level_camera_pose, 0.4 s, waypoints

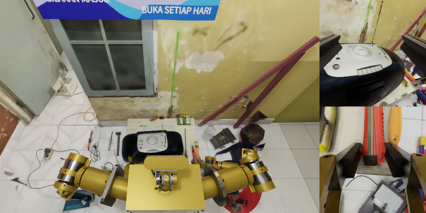R 348 1595 484, -4 89 45, 100 0 10, 37. L -116 1290 450, 49 13 86, 85 -28 -44, 87. Camera 1787, 1 83 56, 100 -1 0
R587899371496589545600500510037 L471822363549513586585472456087

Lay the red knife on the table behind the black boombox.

R587897371496589546600499510000 L471822363549513586585472456088
